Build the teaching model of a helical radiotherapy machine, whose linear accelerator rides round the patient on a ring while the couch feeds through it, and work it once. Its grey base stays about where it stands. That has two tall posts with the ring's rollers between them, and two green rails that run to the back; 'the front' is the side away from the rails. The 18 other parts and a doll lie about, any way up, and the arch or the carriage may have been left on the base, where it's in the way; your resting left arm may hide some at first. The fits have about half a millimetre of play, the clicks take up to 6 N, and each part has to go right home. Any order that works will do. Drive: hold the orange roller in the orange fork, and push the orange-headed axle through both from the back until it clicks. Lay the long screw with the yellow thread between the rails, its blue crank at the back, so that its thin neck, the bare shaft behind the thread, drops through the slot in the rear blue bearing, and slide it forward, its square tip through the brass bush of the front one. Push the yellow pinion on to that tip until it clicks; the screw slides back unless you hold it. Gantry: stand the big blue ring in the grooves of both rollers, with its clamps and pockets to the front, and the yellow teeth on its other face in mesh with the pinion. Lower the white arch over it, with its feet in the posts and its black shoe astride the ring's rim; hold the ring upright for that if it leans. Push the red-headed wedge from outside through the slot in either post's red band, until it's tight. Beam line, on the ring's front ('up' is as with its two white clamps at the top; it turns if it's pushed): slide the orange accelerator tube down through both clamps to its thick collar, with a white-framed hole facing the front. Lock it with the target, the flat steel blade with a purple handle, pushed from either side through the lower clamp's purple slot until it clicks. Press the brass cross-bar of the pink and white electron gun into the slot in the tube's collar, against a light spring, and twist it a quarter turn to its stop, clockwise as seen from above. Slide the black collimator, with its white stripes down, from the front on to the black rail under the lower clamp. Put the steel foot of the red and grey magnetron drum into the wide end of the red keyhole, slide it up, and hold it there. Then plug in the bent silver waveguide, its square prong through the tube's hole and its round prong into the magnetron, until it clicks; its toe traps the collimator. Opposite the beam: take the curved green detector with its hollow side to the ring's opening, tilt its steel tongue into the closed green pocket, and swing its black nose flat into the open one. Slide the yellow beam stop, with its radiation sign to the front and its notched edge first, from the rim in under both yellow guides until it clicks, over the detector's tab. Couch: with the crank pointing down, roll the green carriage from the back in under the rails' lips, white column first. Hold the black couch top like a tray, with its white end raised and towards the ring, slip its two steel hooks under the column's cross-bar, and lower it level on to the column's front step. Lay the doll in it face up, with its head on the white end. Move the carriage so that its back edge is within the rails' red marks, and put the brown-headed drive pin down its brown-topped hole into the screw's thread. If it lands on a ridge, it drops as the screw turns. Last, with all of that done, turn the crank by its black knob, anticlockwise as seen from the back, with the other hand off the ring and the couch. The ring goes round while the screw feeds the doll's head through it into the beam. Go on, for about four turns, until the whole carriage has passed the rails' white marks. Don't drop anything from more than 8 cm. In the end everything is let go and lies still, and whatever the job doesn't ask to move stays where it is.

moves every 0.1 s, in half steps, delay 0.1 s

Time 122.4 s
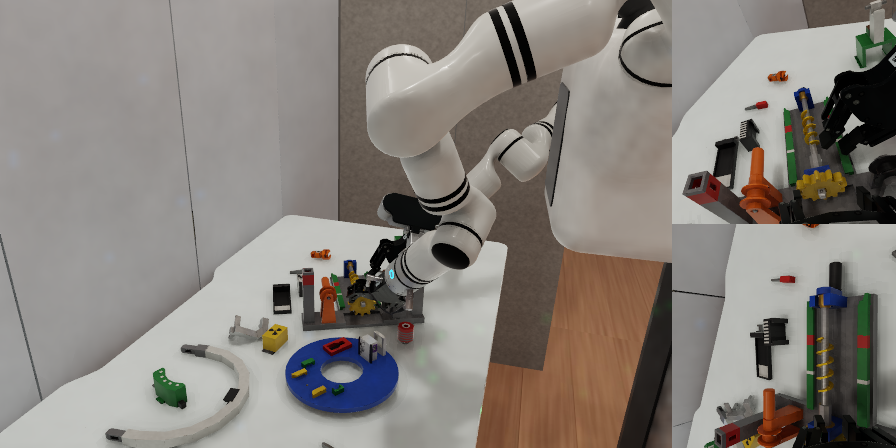C521 R519611466429570491569572508021e620543506 L517614454473567569595528510056e518513378

L498492486
L497496490
L496500493
L497500497
L496500495
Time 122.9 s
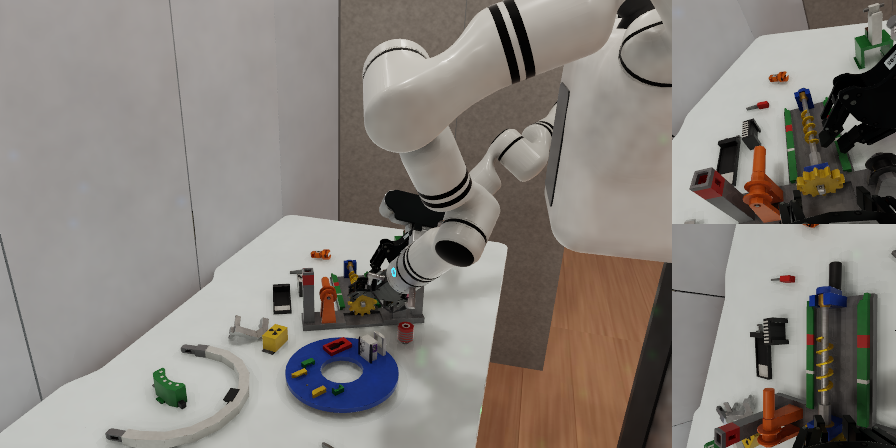C521 R519611466429570491569571508021e620543506 L517613452473567569595528510056e517511377

L497500497
L497502497
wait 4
L501486489499492490479
L505470482499486482479
L501468483497480476486
L498478484497476474500
L496482487497474474500
